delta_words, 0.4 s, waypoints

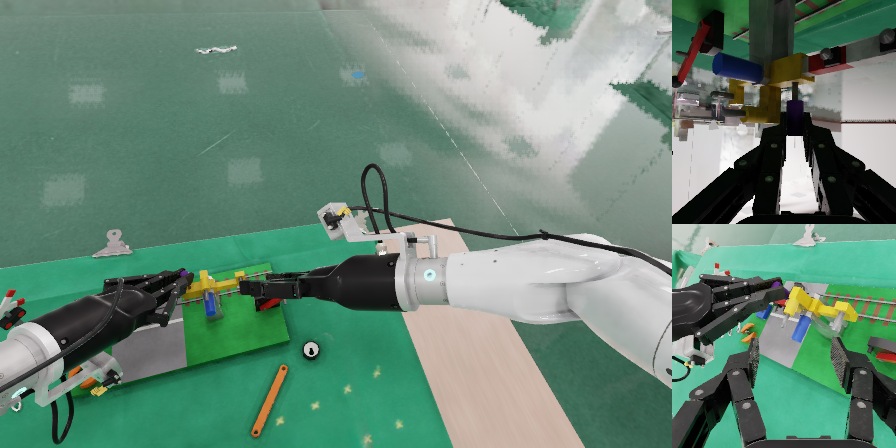R -67 543 315, -83 50 23, 53 61 59, 59. L -197 590 347, 39 52 76, -89 2 45, 13. Camera 742, 7 77 63, 100 -9 0

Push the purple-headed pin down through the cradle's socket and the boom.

R right 0 open 1 L down 4 near 1 tipaway 0 close 13
